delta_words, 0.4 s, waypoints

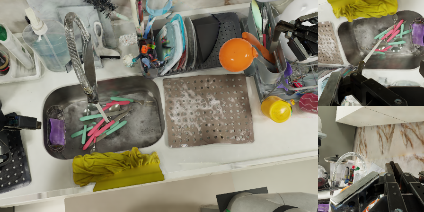R 308 673 427, -94 -17 29, 32 -19 93, 9. L -372 854 216, 35 92 14, -94 35 5, 88. Camera 1203, 0 95 31, 100 0 0

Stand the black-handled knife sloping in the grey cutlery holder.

R right 10 down 80 away 5 tipnear 1 tipright 8 close 9 L near 1 tipaway 0 open 1
